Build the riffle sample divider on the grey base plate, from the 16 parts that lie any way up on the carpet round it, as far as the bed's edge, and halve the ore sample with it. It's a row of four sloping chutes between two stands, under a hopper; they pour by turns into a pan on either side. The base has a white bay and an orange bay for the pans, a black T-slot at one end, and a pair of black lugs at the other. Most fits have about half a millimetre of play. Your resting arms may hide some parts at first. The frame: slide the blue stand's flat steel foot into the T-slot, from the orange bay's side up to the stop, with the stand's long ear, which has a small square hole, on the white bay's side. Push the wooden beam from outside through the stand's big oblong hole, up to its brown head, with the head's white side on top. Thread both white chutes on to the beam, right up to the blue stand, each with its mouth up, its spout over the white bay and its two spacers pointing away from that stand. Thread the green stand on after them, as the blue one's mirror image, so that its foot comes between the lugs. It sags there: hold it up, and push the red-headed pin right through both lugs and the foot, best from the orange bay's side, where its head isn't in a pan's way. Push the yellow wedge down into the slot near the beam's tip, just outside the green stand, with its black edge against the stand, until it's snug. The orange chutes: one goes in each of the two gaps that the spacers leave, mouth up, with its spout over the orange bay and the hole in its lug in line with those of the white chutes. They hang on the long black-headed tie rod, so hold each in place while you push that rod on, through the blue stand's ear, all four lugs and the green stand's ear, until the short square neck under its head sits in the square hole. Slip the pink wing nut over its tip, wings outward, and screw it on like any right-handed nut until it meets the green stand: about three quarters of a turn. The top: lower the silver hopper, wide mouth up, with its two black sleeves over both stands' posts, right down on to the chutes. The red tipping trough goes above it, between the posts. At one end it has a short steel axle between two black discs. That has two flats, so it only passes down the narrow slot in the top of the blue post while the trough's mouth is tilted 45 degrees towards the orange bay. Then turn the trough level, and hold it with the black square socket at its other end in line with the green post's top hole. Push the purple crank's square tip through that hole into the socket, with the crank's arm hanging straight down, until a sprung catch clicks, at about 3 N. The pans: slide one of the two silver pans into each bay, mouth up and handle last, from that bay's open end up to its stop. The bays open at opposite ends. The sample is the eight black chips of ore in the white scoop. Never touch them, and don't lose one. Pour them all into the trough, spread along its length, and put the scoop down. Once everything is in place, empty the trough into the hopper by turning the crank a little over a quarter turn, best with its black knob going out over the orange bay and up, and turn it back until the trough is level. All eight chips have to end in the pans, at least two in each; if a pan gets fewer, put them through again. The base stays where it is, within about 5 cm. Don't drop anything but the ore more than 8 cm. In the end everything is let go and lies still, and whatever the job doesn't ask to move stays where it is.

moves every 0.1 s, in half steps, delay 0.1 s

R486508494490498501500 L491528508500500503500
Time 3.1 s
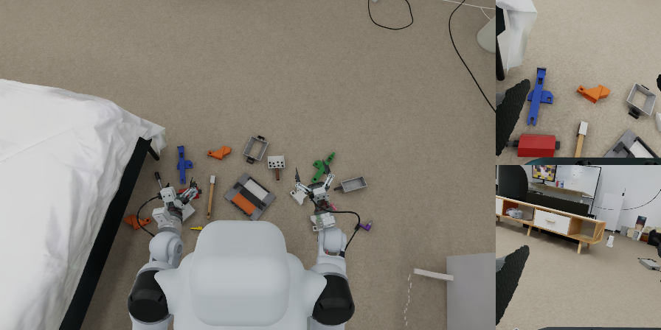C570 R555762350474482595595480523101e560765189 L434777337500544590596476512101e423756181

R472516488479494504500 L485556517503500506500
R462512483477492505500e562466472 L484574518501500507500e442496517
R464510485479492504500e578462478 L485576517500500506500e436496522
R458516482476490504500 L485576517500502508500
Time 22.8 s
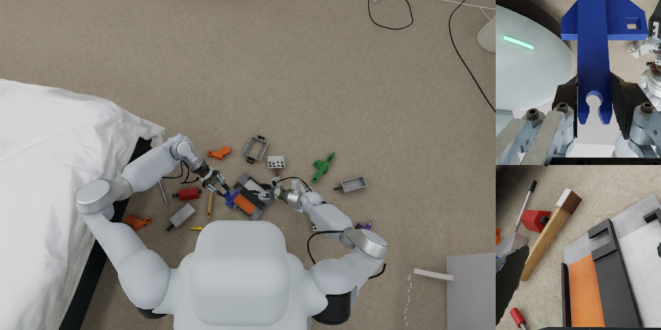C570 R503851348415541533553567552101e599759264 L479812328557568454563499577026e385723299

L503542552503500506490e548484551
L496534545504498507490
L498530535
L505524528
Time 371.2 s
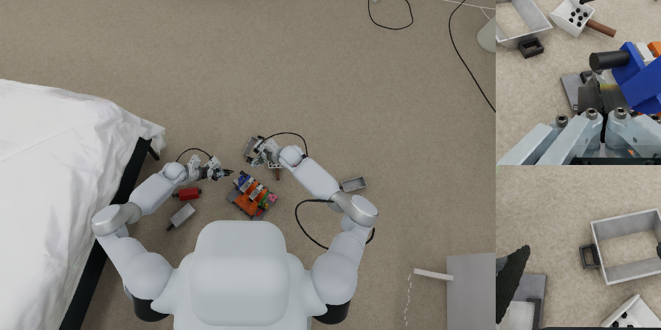C570 R504840387448578536559502580100e590748292 L483839364581554521544466417000e387747283

R513536505499490493460
R522548506497488491460
R524552505496488490460
R524550508496490490460
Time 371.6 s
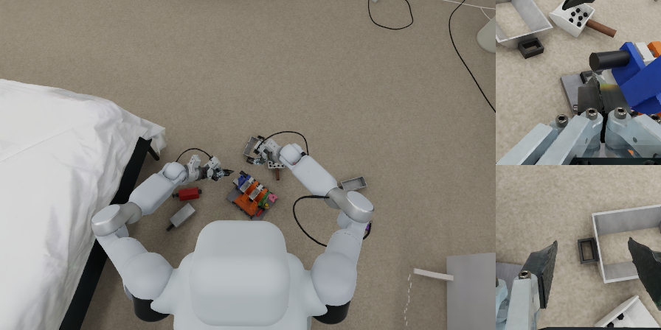C570 R506848388449581530552501586048e586748295 L483839364581554521544466417000e387747283

R522550506496490490472
R525552506496490490487
R525550506496490490500
R524550508496490490500
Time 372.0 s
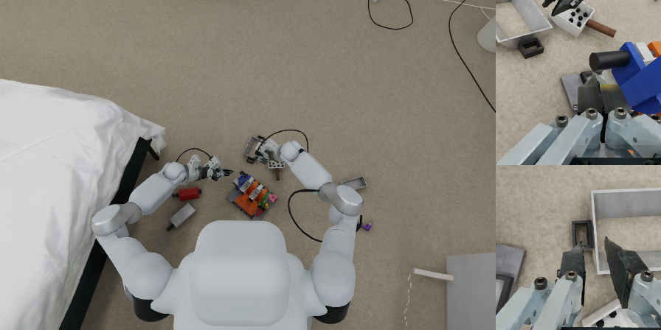C570 R509857389451584524544500590021e577748300 L483839364581554521544466417000e387747283

R521548508496490493500
R520540506497494494500
R514534506497498494500
R504526504
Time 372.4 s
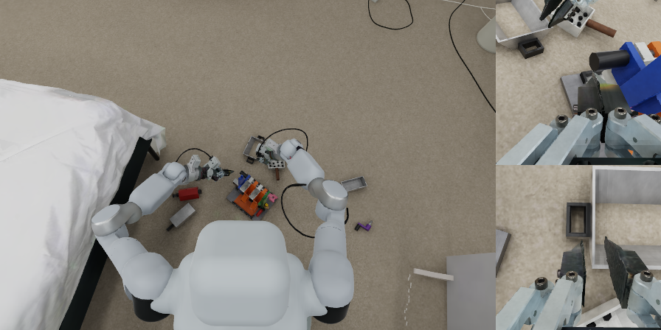C570 R511865390453586519539500592020e567748304 L483839364581554521544466417000e387747283

R498520504
R503518503
R506516503
R501514501
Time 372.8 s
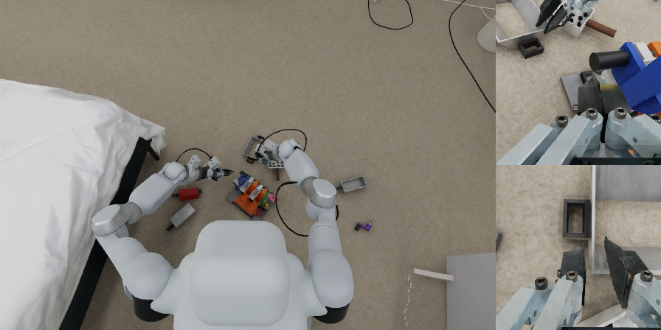C570 R510868391453586519539501592020e559749305 L483839364581554521544466417000e387747283

R500514503
R500514503
R504510502
R510506502e501502499
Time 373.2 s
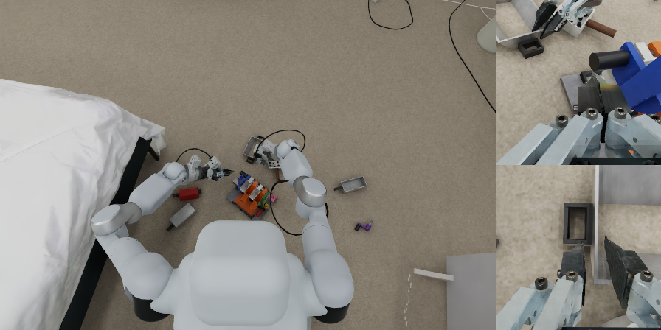C570 R508870392453586519539501592020e552749306 L483839364581554521544466417000e387747283

R508502500e513502499
Re517502498
R500500500500500500480
R501502499500500500480
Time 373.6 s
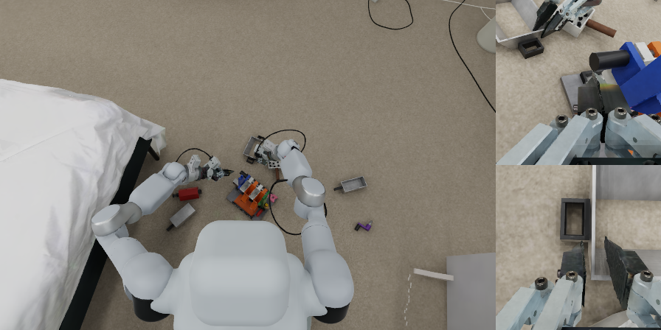C570 R509870392454587519539500592012e551749306 L483839364581554521544466417000e387747283

R501502499500500500488e511502497
Re514502498
Re514502498
Re514502498
Re514502498
Re514502498
Re514502498
Re514502498
R501484499e560500493
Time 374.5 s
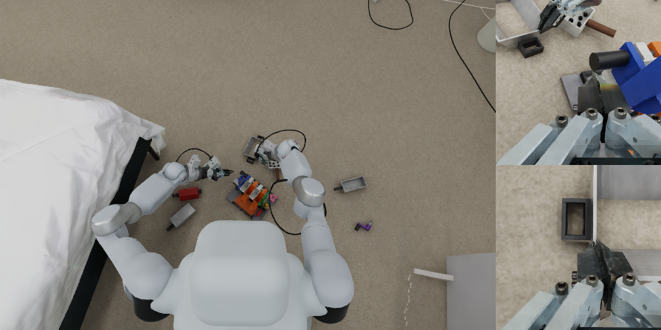C570 R509870392454587519539500592003e554749306 L483839364581554521544466417000e387747283

R501466499e591496491
R493442501
R476426501
R477446505
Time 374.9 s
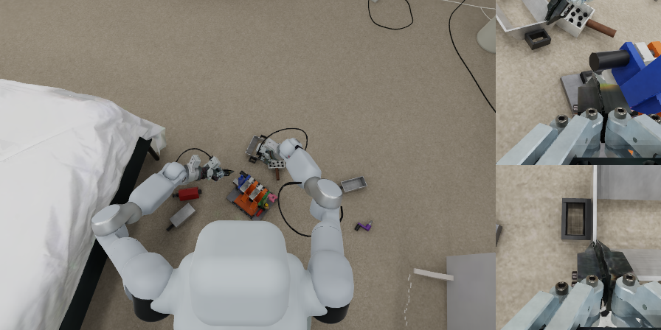C570 R511863390455587518540501592003e566748305 L483839364581554521544466417000e387747283

R484474507
R491494503
R497496503
R497496503
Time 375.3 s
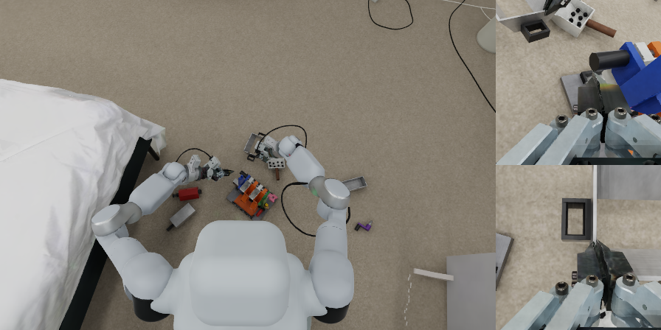C570 R509859391454587519539500592003e572745304 L483839364581554521544466417000e387747283

R497496503
R497496503
R497498503
R500498503
R500498503
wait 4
R500470494500494500498 L483500511500500500540
R502440490500488500498 L464500523500500500540
R502424490501484499498 L451502536500498500540
R495452491501488499498 L470500526500498500540
R493454487500488500498 L471500525501500501540
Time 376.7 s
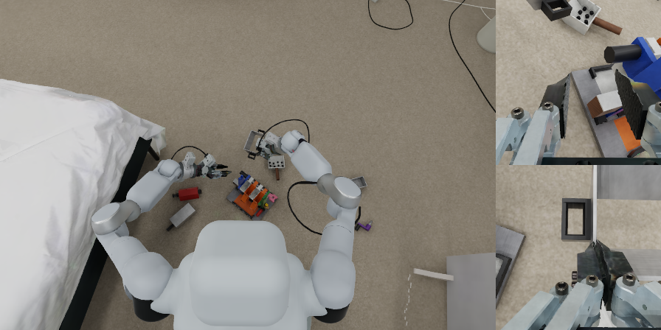C570 R510847391453587516532500595003e579741305 L476839368581554521545466417051e388746284

R499444482499486501498 L465498527500500500540
R504426490500484500498 L451502536501498501535
R502452493501490499498 L467502523501498501522
R497454489501488499498 L470502523500500500510
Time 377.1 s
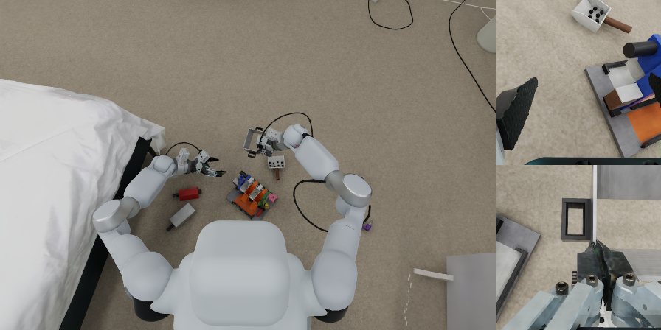C570 R510836389451587512524500597003e585736305 L469839373581555521545466417099e389746287

R501446480499484499498 L465500527
R503428489500484500498e527474499 L450502537
R502452493501490501498e517488498 L464502523
R500456483501488501498 L486502511
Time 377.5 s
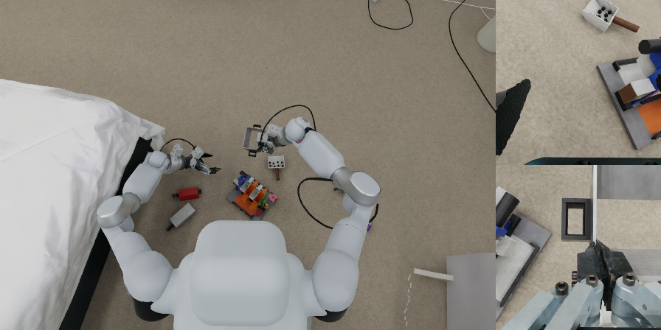C570 R510825386450587507514500599003e589731306 L462839377581554521544465417101e391745289

R505448468500480500498
R504434466500478500498
R501460480501486499498
R504472466501484499498
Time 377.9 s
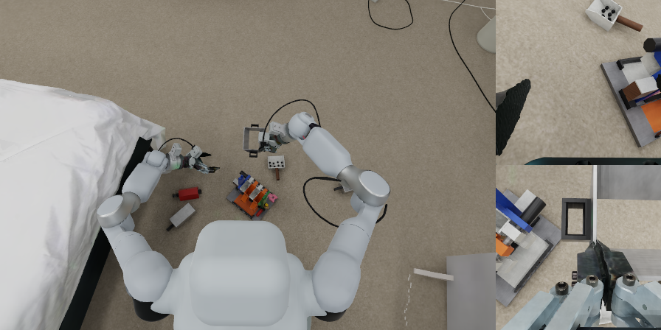C570 R511815381450586501502500600003e594726305 L462839378582554521544465417101e392745290

R509472442499476499498
R511470445499474499498
R509480442500474500498
R510490430500474500498
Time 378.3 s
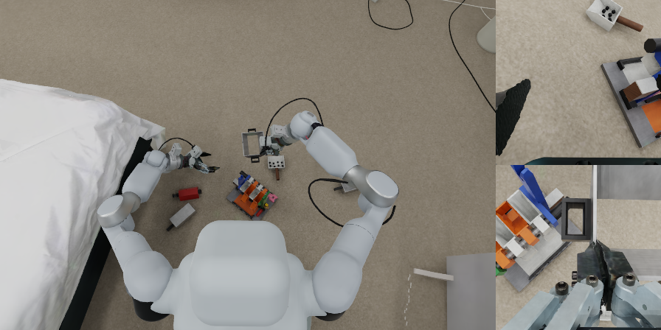C570 R512809370450586492485500599003e599723303 L462839378582554521544465417101e392745290

R512496431499476499498
R507498429499474499498e522502479
R509500425500472500498e522502479
R508502427499476501498
